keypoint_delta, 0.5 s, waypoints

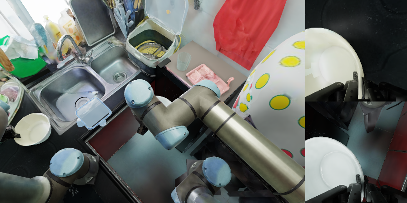R -8 689 270, 7 99 11, -44 13 -89, 6. L -702 894 280, 28 95 16, -82 32 -47, 7. Camera 970, 1 88 48, 100 -1 0

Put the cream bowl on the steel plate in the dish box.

R500500500497501495503499505 L500488500505498504494502497
